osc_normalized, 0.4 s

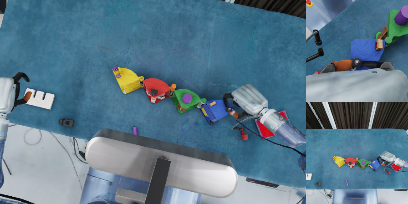R 428 -230 143, -33 37 -87, 71 70 3, 17, tips 3 103 107, -8 119 132, -13 79 74, -29 85 66, -47 88 59. L 332 440 226, 47 -38 -80, 88 23 40, 30, tips -2 101 115, 15 130 135, 23 76 92, 36 81 76, 55 87 71. Camera 216 -5 1103, 18 4 -98, 23 -97 0

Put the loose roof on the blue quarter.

[-0.001, 0.000, -0.030, 0.000, 0.000, 0.000, 1.00, 0.000, 0.000, 0.000, 0.000, 0.000, 0.000, 0.000, 0.000, 0.000, 0.000, 0.000, 0.000, 0.000, 0.000, 0.000, 0.000, 0.000, 0.000, 0.000, 0.000, 0.000, 0.30, 0.000, 0.000, 0.000, 0.000, 0.000, 0.000, 0.000, 0.000, 0.000, 0.000, 0.000, 0.000, 0.000, 0.000, 0.000]
